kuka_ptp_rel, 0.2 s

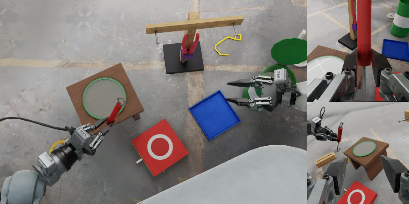R joints -140 40 70 117 56 7 -54, 242 -250 428, 52 79 -31, 76 -60 -27, 50. L joints 86 -39 -18 -110 -25 -2 41, 323 85 320, 35 -87 -36, -93 -38 1, 18. Camera 123 30 1200, 22 -10 -97, -40 -92 0

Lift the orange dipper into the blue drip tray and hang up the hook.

R: PTP_REL {A1 1.76, A2 -2.60, A3 -2.39, A4 -0.94, A5 -1.81, A6 2.51, A7 -1.35}
R: GRIP(50.1)
L: PTP_REL {A1 -1.59, A2 -2.84, A3 2.70, A4 1.05, A5 0.77, A6 -2.78, A7 1.18}
L: GRIP(0.0)
